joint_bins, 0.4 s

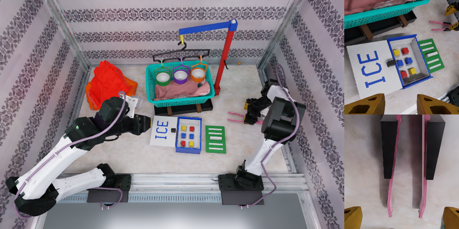R joints -21 111 77 -57 -18 82, 344 -380 57, 10 28 -95, -97 24 -3, 68. L joints -48 53 68 -56 3 -32, 176 107 305, 49 -58 -65, -40 -81 42, 26. Camera -164 -4 945, 50 2 -87, 0 -100 -2

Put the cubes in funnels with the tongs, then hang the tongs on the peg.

130 131 123 136 128 130 185 128 128 128 128 128 128 70
